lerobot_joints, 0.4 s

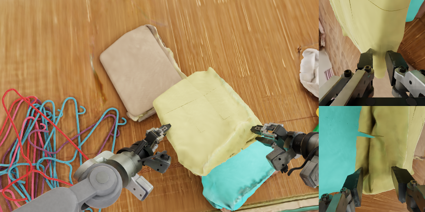R joints -84 8 9 113 -35 7 -13, 361 -264 184, 46 44 -77, 56 53 64, 40. L joints 35 -48 45 -105 52 12 18, 418 -35 161, 54 -61 -58, -36 45 -82, 17. Camera 118 33 1158, 35 -5 -94, -14 -99 0
{"right_j1.pos": -84.4, "right_j2.pos": 7.7, "right_j3.pos": 9.3, "right_j4.pos": 113.4, "right_j5.pos": -34.8, "right_j6.pos": 7.3, "right_j7.pos": -12.6, "right_grip.pos": 45, "left_j1.pos": 34.6, "left_j2.pos": -47.7, "left_j3.pos": 45.4, "left_j4.pos": -105.3, "left_j5.pos": 51.5, "left_j6.pos": 12.0, "left_j7.pos": 17.8, "left_grip.pos": 19}

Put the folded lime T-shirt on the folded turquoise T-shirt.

{"right_j1.pos": -95.2, "right_j2.pos": -5.8, "right_j3.pos": 3.2, "right_j4.pos": 112.9, "right_j5.pos": -32.2, "right_j6.pos": 1.4, "right_j7.pos": 7.2, "right_grip.pos": 0, "left_j1.pos": 39.0, "left_j2.pos": -51.5, "left_j3.pos": 49.7, "left_j4.pos": -106.8, "left_j5.pos": 57.2, "left_j6.pos": 18.5, "left_j7.pos": 18.1, "left_grip.pos": 0}
